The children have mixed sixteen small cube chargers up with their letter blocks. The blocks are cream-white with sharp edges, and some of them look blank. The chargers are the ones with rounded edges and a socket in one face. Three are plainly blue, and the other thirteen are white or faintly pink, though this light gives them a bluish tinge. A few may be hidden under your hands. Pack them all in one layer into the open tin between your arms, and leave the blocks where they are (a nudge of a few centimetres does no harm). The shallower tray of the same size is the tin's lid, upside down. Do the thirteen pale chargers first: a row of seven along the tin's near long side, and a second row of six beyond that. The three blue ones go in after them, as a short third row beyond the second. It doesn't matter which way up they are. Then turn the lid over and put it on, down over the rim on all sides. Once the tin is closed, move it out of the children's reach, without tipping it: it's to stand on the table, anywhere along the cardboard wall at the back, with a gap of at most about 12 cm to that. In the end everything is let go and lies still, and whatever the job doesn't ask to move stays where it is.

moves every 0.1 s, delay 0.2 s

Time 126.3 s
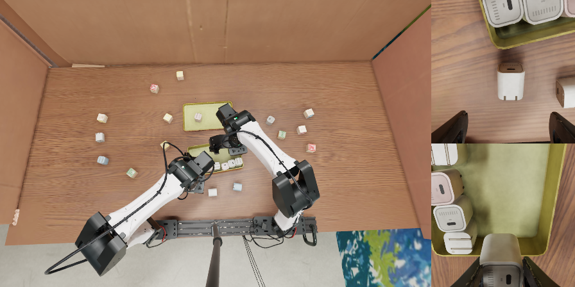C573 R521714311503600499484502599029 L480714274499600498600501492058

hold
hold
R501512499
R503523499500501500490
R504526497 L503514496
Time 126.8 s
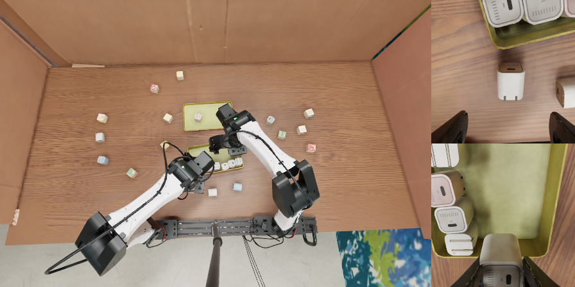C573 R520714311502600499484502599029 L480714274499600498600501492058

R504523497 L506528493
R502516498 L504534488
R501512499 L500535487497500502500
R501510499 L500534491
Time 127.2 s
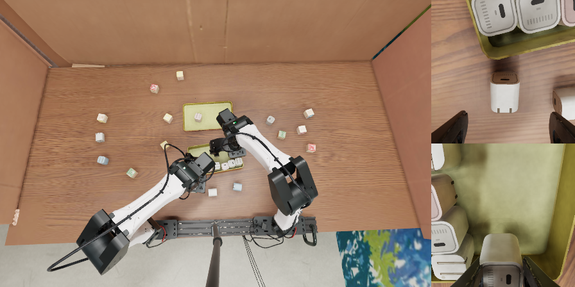C573 R521723311502600498484502599029 L482719274501600499600499493058

R510508496 L497527496
R520506491 L494518499
R517501493 L496509499
R513496498 L497505499
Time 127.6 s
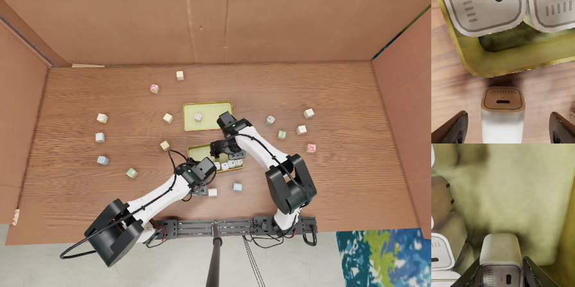C573 R522727310502600498484502599029 L482729273500600498600500494058

R508496500 L497503497
R507495500 L498502498
R507495500 L498502498
R507495500 L498502498
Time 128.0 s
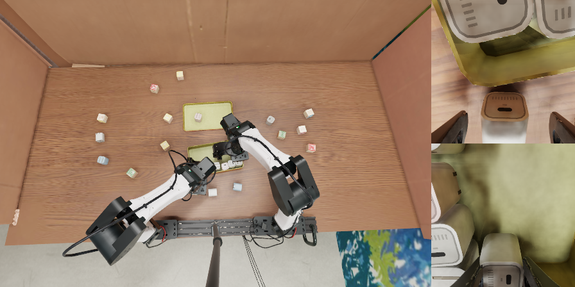C573 R524728308502600497485503599029 L482730273500600498600500494058

R505496501501499499514 L498502498500501501463
R503496502502499499507 L499501499500501501463
R501496502 L500501499500500500482
R501496502 L500500499500500500493
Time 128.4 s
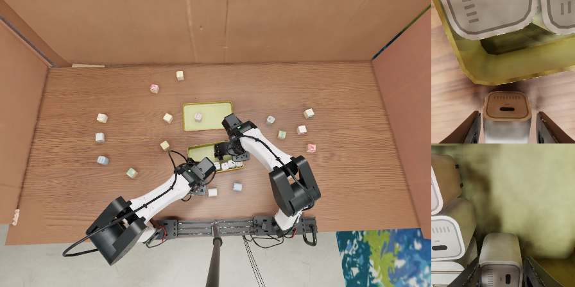C573 R525728308502600497485503599033 L481731273500600497600500493039

R500497503 L500501499500500500493
R500498502 L500500500500500500492
hold
hold
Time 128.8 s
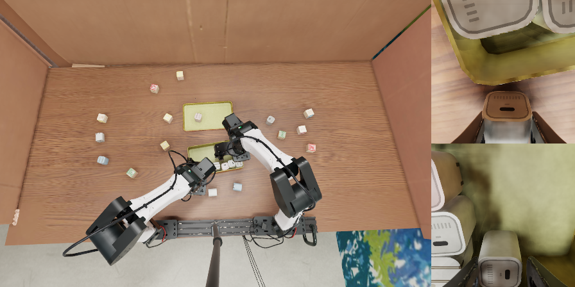C573 R525727308502600498484502599036 L481731273500600497600500493029

hold
R498487502503500502500 L502489502504500496490
R498476503506500503500 L505477505507500493490
R498463503509500505500 L507463506512500488490
R498458502511500506500 L509453508515500485490
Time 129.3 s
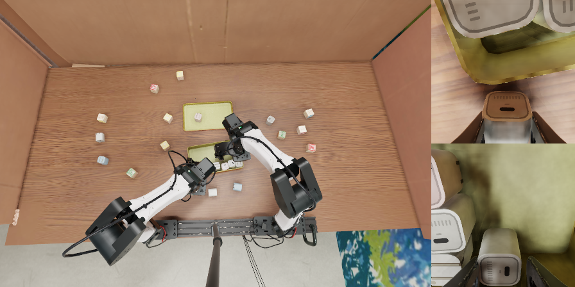C573 R525725308501600500484501599036 L481730273501600498600499493029

R506462510506507505524 L505458506510507490490
R515468517501513503524 L501469504504513497490
R514478521499514502511 L503478505502514500490
R515488527499515503500 L507478513503515499490
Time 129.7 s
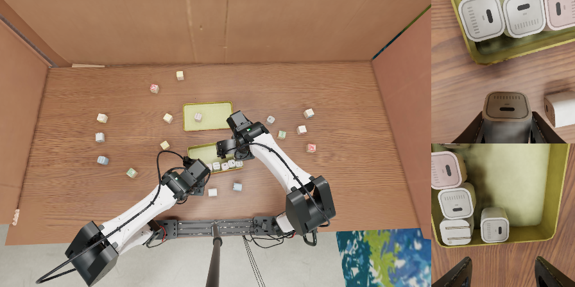C573 R526713309497600509485491598049 L483719275513599511599488491029

R519499529497515503500 L506479515503516499490
R525505532496516503500 L504481516502517500490
R515505522496512503500 L504485513502514499490
R514504523497511504500 L504487515502514499490
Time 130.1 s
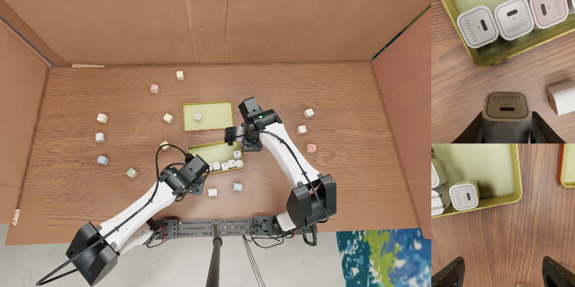C573 R533706317497599510500490599059 L482716276512599508597491477029

R516503527496513504500 L503488517501515500490
R523503533496516504500 L503487521501517500490
R514505524497512504500 L504488516502514499490
R513505524497512504500 L504488516502514499490
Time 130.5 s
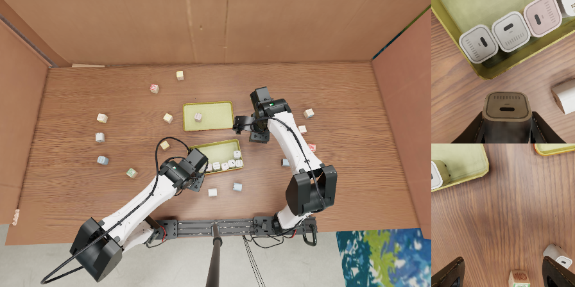C573 R543706326498600508514492599059 L482714279510599506593492463029

R516504527496513505500 L504488518502515500490
R523505534497516505500 L503488523502517500490
R516507524497512504500 L503489517502513500490
R515509523497513505500 L503489518502515500490
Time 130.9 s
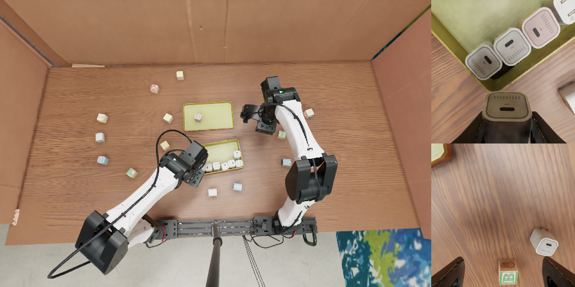C573 R550705334498600506527494596059 L481714283509599504587494451029

R517510526496514505500 L503489520501516500490
R521511530497516505500 L502489523501517500490
R522522524496517505500 L501489525501520501490
R519530518496517505500 L501488527502523501490
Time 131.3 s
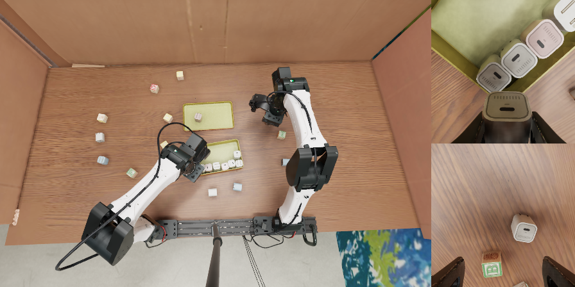C573 R558706342497600505539496592059 L481713288508600502579495439029

R511526511497513505500 L502489522502518500490
R503518508498509504500 L502489522502520500490
R496510507499505504500 L501490524502522501490
R494509506499504504500 L502492527502525502490
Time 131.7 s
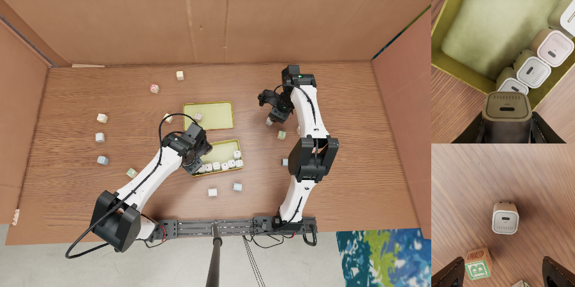C573 R566711346497600502551500586059 L480713294506600499567496426029

R495509506499503504500 L502494525502527502490
R495509505499503504500 L503497521502527503490
R496508504499502503500 L503498518502525503490
R497505503 L502497514502520502490
